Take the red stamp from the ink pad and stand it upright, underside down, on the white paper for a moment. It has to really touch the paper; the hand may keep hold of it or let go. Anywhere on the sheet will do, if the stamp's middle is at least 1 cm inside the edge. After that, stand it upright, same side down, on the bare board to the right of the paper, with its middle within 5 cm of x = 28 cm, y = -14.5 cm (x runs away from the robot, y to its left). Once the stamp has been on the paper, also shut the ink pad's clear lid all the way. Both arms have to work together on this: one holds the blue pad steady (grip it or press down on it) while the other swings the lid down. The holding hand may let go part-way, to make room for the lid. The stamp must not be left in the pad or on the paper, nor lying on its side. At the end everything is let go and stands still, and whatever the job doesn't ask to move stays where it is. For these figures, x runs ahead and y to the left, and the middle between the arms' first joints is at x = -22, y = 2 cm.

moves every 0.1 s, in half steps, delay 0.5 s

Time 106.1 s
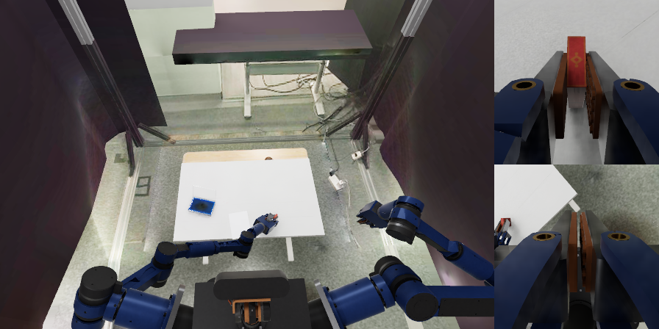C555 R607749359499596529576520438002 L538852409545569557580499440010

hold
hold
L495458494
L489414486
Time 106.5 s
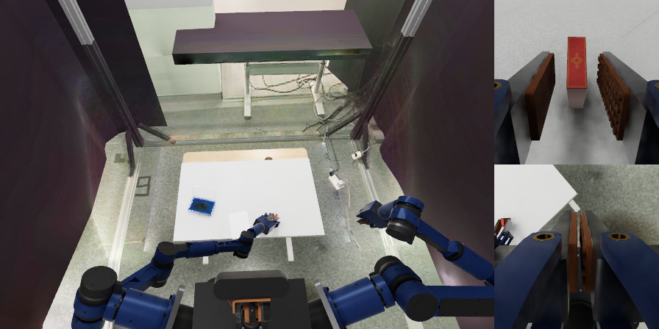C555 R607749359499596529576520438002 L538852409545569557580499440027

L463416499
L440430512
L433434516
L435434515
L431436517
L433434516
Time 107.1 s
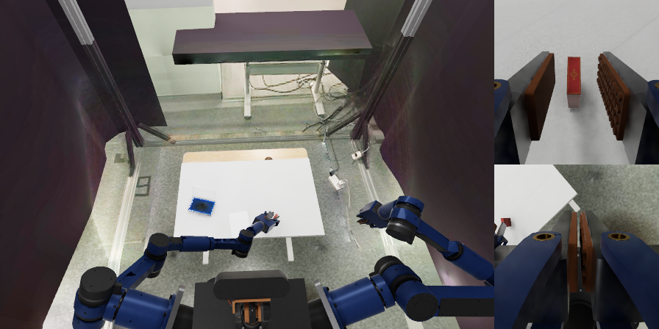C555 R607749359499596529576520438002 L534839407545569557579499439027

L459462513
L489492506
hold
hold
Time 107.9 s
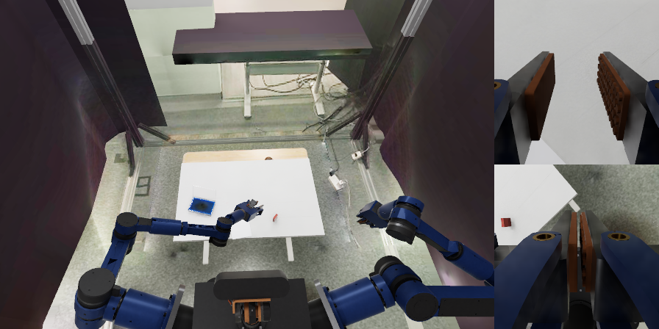C555 R607749359499596529576520438002 L515820411544569558580499440027

L339578556484490515500
L276596564478488518500
L236592563479484515500
L215576552480480511500
L218554537485478507500
L247532526491480505500
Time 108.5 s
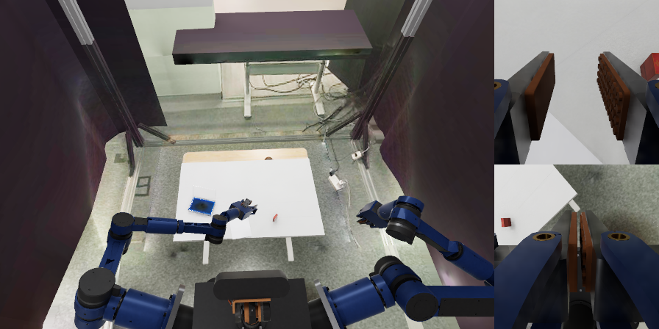C555 R607749359499596529576520438002 L497830417538575554581501442027

L304514513494484502500
L381502506497490503500
L454500504
L493500501
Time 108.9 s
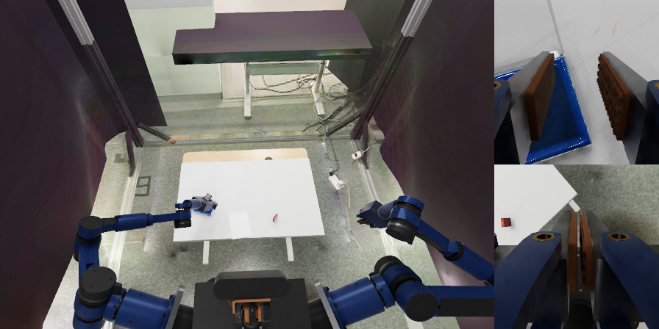C555 R607749359499596529576520438002 L439846428525585546588500452027

hold
hold
hold
R500496503501502502500
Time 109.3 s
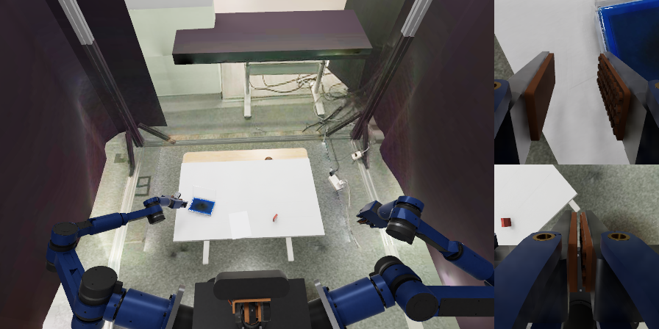C555 R607749359499596529576520438002 L411848430520587545591500458027

R500486510504508507500
R504474520508514516500
R506460529510522525500
R509448534512528534500
R515438537514530540500
R522432539516534549500
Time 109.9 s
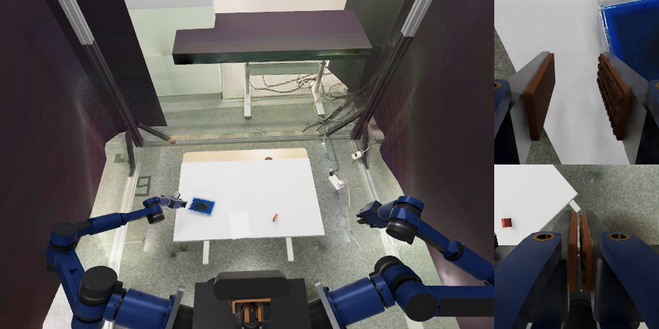C555 R606748359498595530575522437002 L412848430520587545591500458027

R529428536516538557500
R537430532512538565500
R541434528511534571500
R546442525508532576500
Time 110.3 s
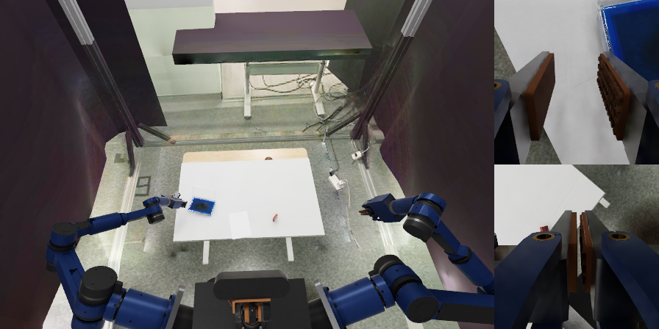C555 R608738366482590540553544427002 L412848430520587545591500458027

R546454522506528583500
R544470519503524586500
R535484518499516591500
R524498519498508592500
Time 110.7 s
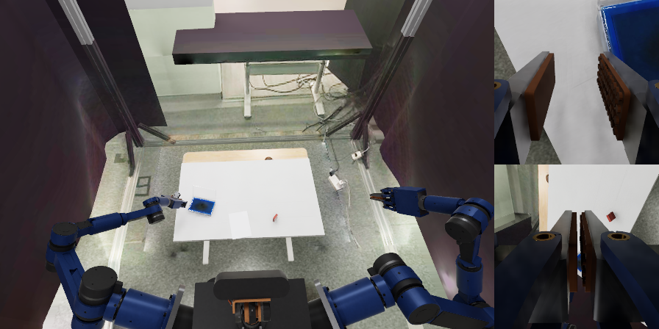C555 R616723374457570557504565424002 L412848430520587545591500458027

R511512522494500590500
R492520525491492590500
R474524529490486589500
R457526530490480583500
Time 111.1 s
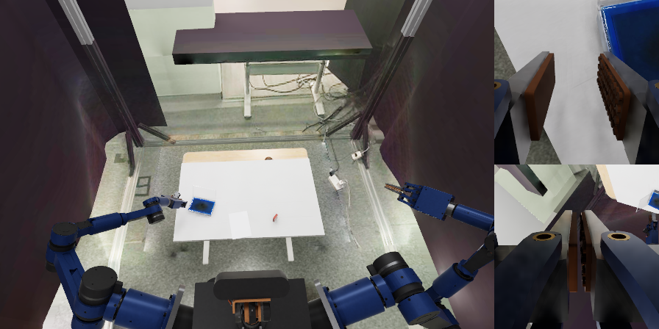C555 R625716378434532568451550429002 L412848430520587545591500458027

R442524530491476577500
R429520527489472571500
R419514525489468563500
R417508521493468555500
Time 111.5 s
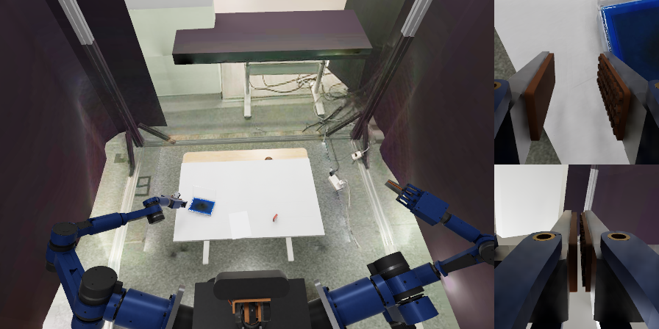C555 R624720383425487565435503424002 L412848430520587545591500458027

R420502516494470549500
R428496510493472539500
R438496507496476529500
R455494505498484523500
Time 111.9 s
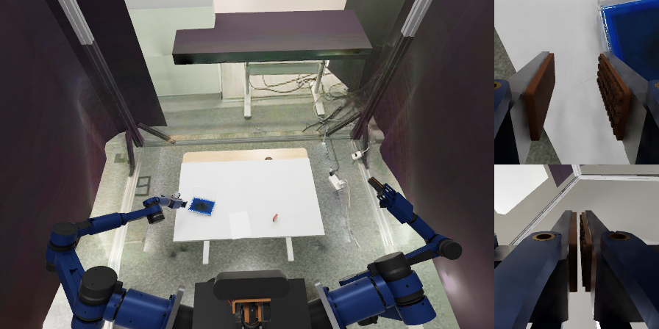C555 R610724389429452552461466415002 L412848430520587545591500458027

R474496500497492513500
R492500499
hold
hold
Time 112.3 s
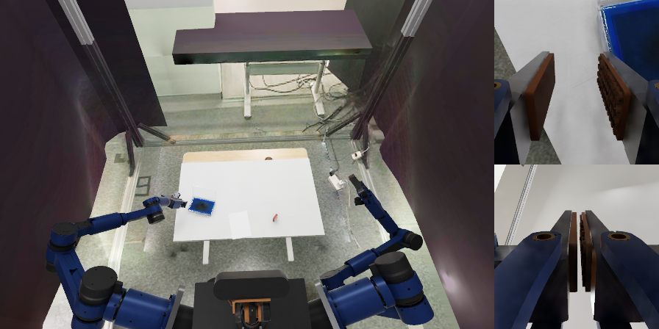C555 R595724392437434540491454411002 L412848430520587545591500458027

hold
hold
R499504508497498503500
R502516532488494510500
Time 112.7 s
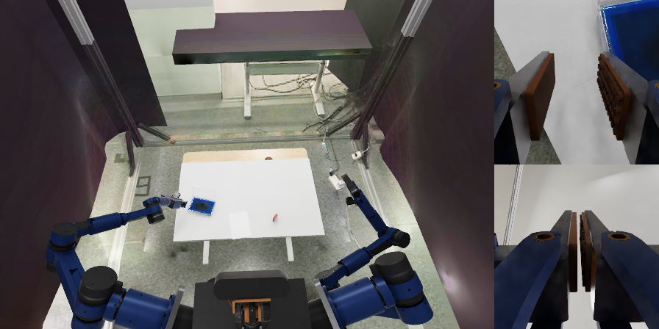C555 R591724392439431539497453412002 L412848430520587545591500458027

R502532560474490519500
R497554588460486527500
R489578610448482535500
R472602626439476539500
R447628634433472544500
R416650631427470547500
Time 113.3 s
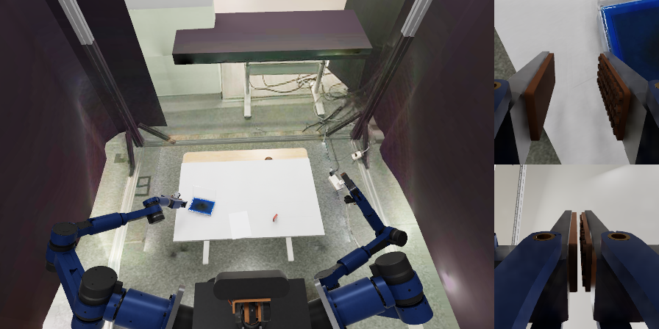C555 R591728399443431544505443418002 L412848430520587545591500458027

R380672621421466546500
R344684599419464543500
R314686572419464537500
R287682537420466532500
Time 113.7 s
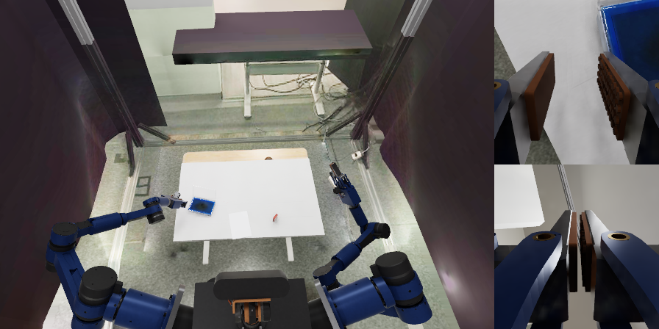C555 R586750427453441566538419455002 L412848430520587545591500458027

R272670503422466528500
R267654468427468521500
R277636439434470510500
R293610421441472504500
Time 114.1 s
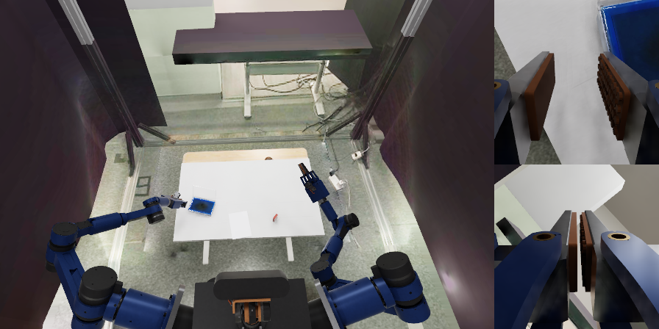C555 R553791449448474581568430521002 L412848430520587545591500458027

R312588408449476498500
R338568405459480494500
R361548409468482493500
R386532417475484492500
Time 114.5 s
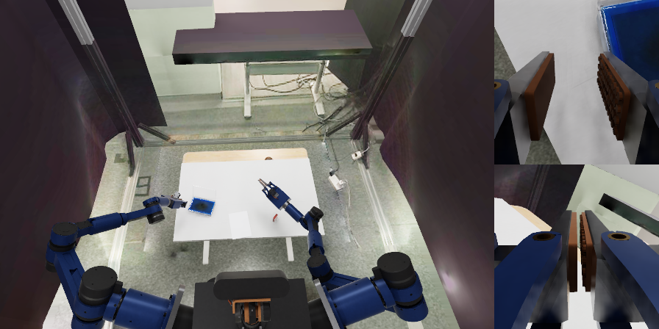C555 R504827444431511572566469568002 L412848430520587545591500458027

R410520431484488493500
R432512445489492493500
R453504461492496496500
R472500479
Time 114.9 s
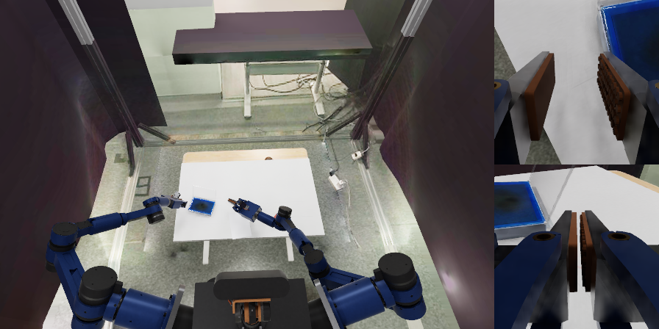C555 R468845424422535552554493584002 L412848430520587545591500458027

R491500492
hold
hold
hold
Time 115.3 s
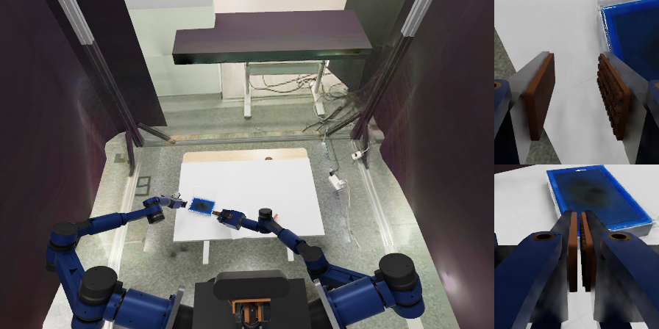C555 R453848412421544544548500588002 L412848430520587545591500458027

hold
L502510506500494500500
L505518509502490499500
L508520509502492499500
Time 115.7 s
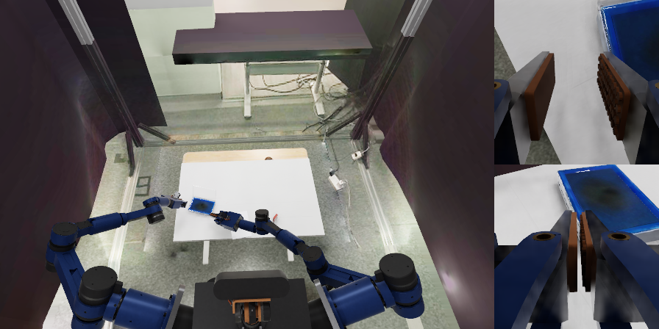C555 R451848410421544543548500588002 L412848430520587545591500458027

L506518508500492500500
L506516508500492500500
L505514506500494500500
L504512505500496500500
L505512506500496500500
L502512506500494500500
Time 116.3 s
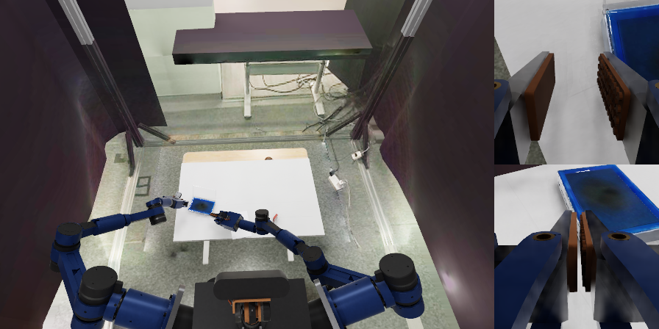C555 R451848410421544543548500588002 L413852432518586547594499465027

L504508505
L506504501
L507502496
L507500496
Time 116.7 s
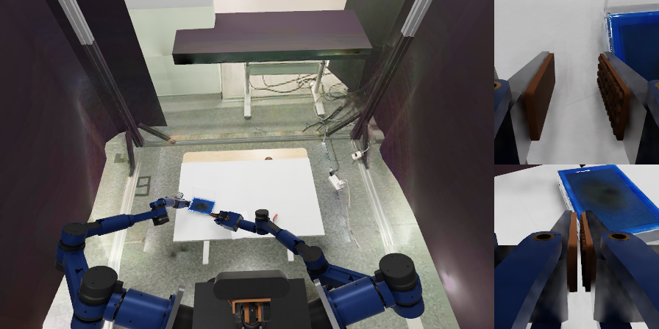C555 R451848410421544543548500588002 L414855433516586548595499469027

L506500498
L506500498
L506500498
L506500498
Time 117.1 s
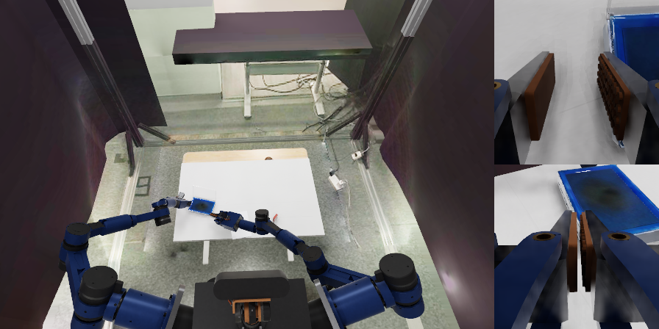C555 R451848410421544543548500588002 L415856434515586548596499471027

L504500499
L504500499
L504500499
L504500499
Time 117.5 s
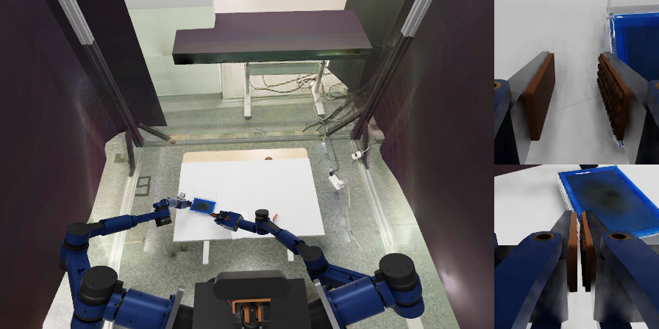C555 R451848410421544543548500588002 L416856433515586548596499471027

L506500498
L506500498
L504500499
L503500497
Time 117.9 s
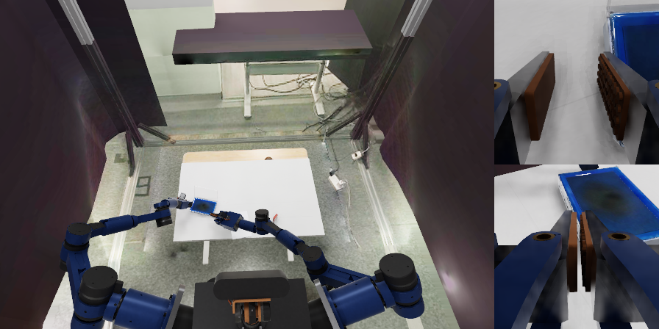C555 R451848410421544543548500588002 L417856433515586548596499471027

L506500498
hold
hold
hold
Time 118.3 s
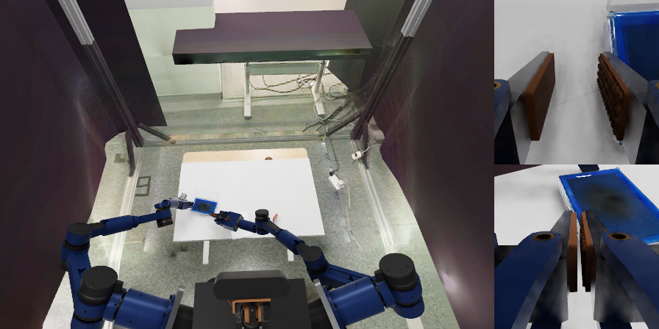C555 R451848410421544543548500588002 L418856433515586548596499471027

hold
hold
R500502503
R500502503499500498500
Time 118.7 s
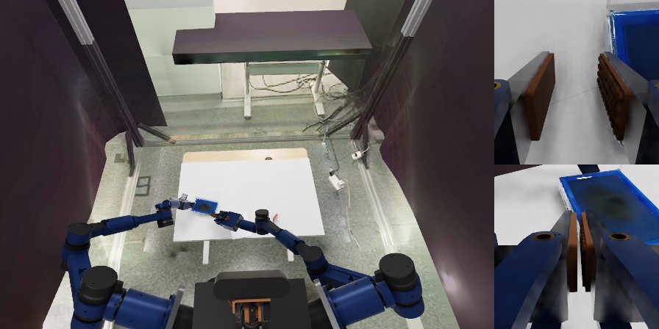C555 R451848410421544543548500588002 L419856432515586548596499471027

R503502503
R501502504500502497500
R501504504
R500502503499502498500
R503502503
R500502503
R501504504499502498500
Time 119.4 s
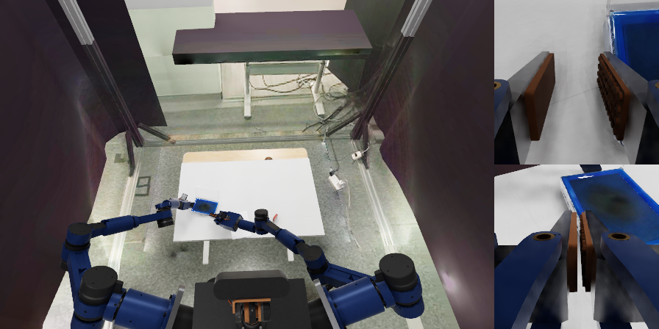C555 R451849411422545543549500587002 L419856432515586548596499471027

R504504505
R500502503500502497500
R502504506
R500502503500502500500
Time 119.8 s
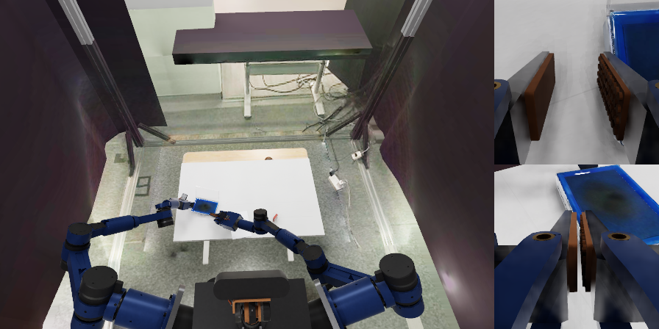C555 R451849411423546543549500587002 L419856432515586548596499471027

R501502502499502498500
R503504503
R500502503499502498500
R501502504
